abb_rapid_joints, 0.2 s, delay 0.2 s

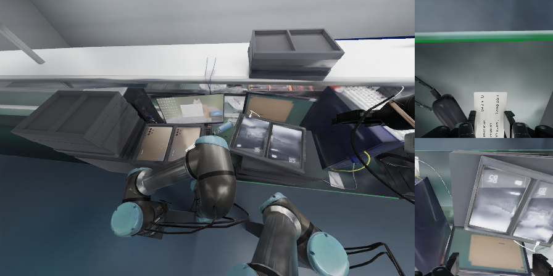R joints 45 -128 111 -95 -70 -41, 370 -403 680, 49 1 -87, 0 100 1, 88. L joints 14 -29 133 -204 -53 -72, 387 22 64, 62 1 -79, 0 100 2, 36. Camera 62 -12 1033, 51 14 -85, 13 -99 -9
T_ROB_R: MoveAbsJ [44.7,-127.8,111.5,-94.6,-69.6,-41.1], vmax, fine, tool0;
T_ROB_R: g_MoveTo 87.6;
T_ROB_L: MoveAbsJ [14.3,-29.0,133.0,-204.4,-53.1,-71.6], vmax, fine, tool0;
T_ROB_L: g_MoveTo 36.2;

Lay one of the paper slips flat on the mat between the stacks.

T_ROB_L: MoveAbsJ [15.3,-22.0,129.4,-209.0,-52.9,-70.3], vmax, fine, tool0;
T_ROB_L: g_MoveTo 4.9;
